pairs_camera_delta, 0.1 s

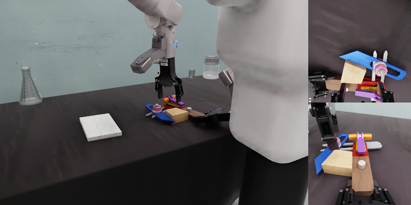R 153 49 910, -66 9 74, 71 -24 66, 42. L 51 -16 906, 8 91 40, -78 -19 59, 67. Camera 366, 0 -94 -34

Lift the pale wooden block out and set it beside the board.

R: position x=+0 y=+0 z=+0 grip=-42 | L: position x=+15 y=+3 z=-10 rotation rx=+1.9 ry=+12.6 rz=+2.7 grip=+1
